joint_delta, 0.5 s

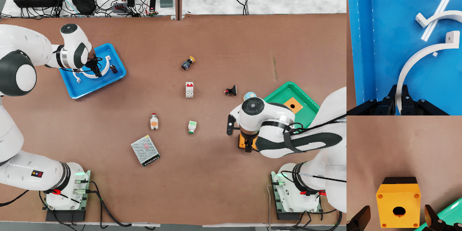R joints 77 -13 -29 -168 -21 143 -12, 170 -325 73, -4 -24 -97, 99 -15 -1, 89. L joints -12 26 4 -124 -4 150 -124, 553 449 39, -1 0 -100, 87 48 0, 11. Camera -76 2 1064, 35 3 -94, 1 -100 -3

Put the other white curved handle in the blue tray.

R517592497511534574485501 L501522499511498515504489
